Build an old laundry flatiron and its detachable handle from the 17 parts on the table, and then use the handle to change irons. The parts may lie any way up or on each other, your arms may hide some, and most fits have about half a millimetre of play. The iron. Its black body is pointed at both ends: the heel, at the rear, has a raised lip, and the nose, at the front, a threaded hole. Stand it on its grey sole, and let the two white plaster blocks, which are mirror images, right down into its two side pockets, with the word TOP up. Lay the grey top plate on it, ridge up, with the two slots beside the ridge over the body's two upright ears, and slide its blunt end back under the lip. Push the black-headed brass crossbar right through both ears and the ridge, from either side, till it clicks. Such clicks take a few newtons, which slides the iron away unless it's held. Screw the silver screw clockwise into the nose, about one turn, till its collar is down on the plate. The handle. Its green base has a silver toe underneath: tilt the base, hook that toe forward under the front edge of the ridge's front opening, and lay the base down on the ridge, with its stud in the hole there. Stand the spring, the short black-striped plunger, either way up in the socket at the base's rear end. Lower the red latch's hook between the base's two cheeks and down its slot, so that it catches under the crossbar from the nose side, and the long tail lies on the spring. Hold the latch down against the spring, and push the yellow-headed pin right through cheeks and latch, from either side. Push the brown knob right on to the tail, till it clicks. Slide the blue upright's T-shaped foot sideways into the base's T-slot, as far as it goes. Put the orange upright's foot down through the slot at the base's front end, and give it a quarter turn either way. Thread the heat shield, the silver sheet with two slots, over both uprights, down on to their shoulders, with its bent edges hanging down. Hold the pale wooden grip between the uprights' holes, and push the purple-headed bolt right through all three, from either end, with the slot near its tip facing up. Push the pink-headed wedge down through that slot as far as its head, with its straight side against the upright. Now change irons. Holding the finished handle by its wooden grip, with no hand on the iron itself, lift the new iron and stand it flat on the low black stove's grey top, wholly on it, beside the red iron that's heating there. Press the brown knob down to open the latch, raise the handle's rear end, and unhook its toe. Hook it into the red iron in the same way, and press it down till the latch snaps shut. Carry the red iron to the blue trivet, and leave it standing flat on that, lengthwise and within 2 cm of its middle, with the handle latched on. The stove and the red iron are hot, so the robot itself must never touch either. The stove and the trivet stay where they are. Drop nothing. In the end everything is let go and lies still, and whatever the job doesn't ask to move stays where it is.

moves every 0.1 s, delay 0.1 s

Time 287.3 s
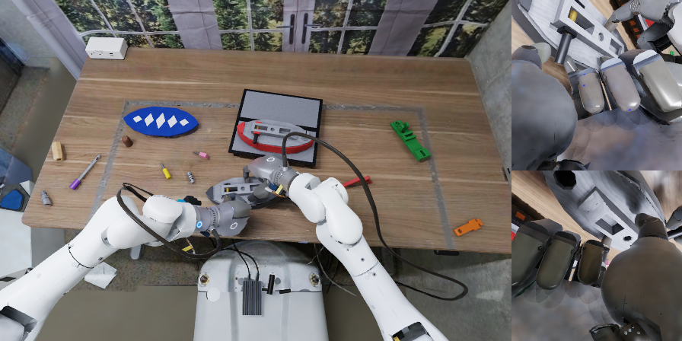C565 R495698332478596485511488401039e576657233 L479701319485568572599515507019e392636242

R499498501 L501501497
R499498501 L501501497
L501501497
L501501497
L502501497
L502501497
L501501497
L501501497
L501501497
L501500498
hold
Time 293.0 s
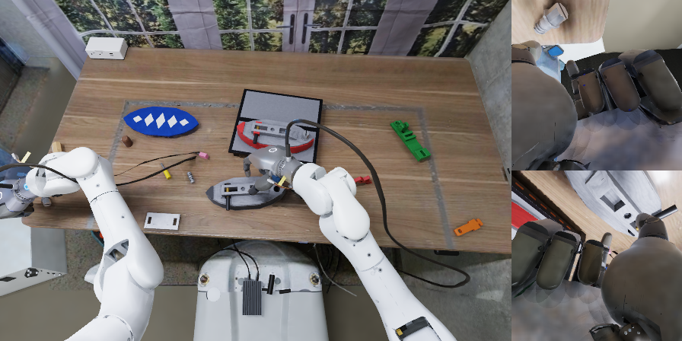C565 R496687333478596486511488401040e577657236 L339696329484597520422500438037e440647268

L502502501
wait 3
L503508498
L504515497500501499500
L506522494499502499495
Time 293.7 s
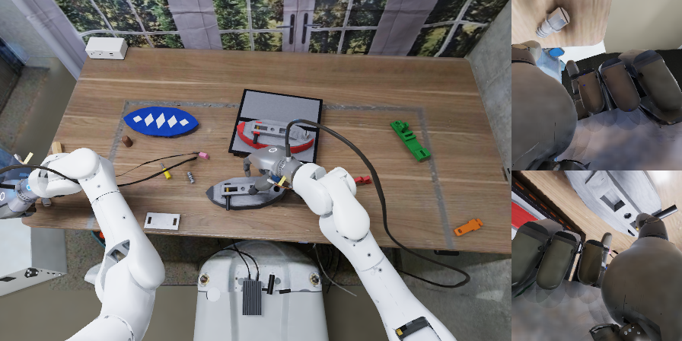C565 R496687333478596486511488401040e577657236 L340698329485597520421500439037e441648267

L505523493499502500495e512503495
L504520495e511501499
L502516497
L499511500500500500493
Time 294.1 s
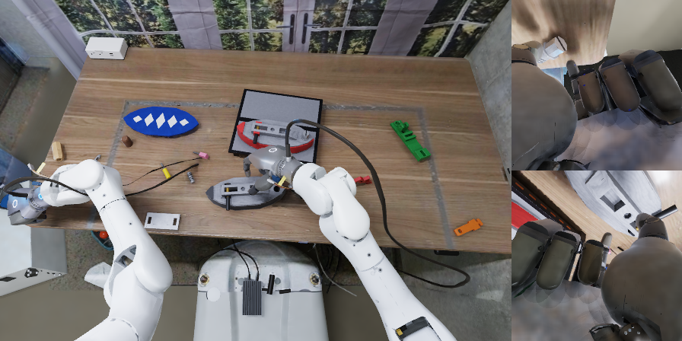C565 R496687333478596486511488401040e577657236 L342707327486597519420500440035e444649266

L500511501500500500493
L500507501
L500502501
L500499501501500500474
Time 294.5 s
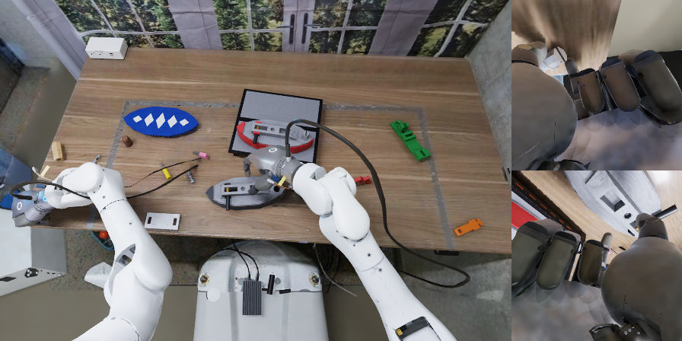C565 R496687333478596486511488401040e577657236 L342710327485597519420500440027e444649266

L500499501501500500474
L499499500500500500487
L499499499500500500487
L499499499500500500487
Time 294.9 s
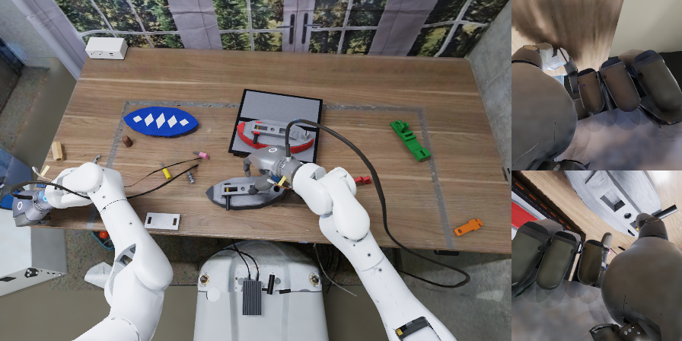C565 R496687333478596486511488401040e577657236 L342710327486597520420501440015e445649266

hold
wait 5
R509499505
R518498510
R535498521
